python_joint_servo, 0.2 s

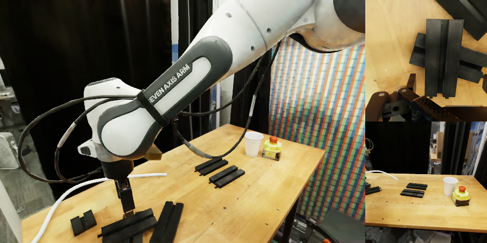R joints 20 29 21 -102 -13 128 -37, 505 413 105, -1 -1 -100, -99 10 0, 84. Camera 85 488 494, 78 -51 -35, -56 -83 -4
arm.servo_j([0.353, 0.507, 0.374, -1.788, -0.226, 2.240, -0.639])
arm.gripper.move(0.084)

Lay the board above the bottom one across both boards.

arm.servo_j([0.366, 0.578, 0.356, -1.806, -0.259, 2.343, -0.591])
